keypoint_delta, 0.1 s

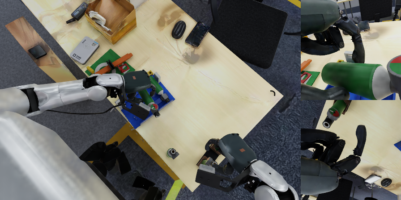R 195 685 26, -32 94 -7, -35 -5 93, 35, tips 23 104 129, 3 150 141, -23 94 76, -48 99 82, -69 120 74. L -14 776 252, 32 93 -20, -84 19 -50, 33, tips 20 -63 79, 9 -139 139, -18 -102 65, -33 -120 76, -54 -128 64. Camera 901, 0 95 30, 100 0 0

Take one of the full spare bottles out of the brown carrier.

R510521475542509501542514516t500499500 L489526501526501576469510545i500500500
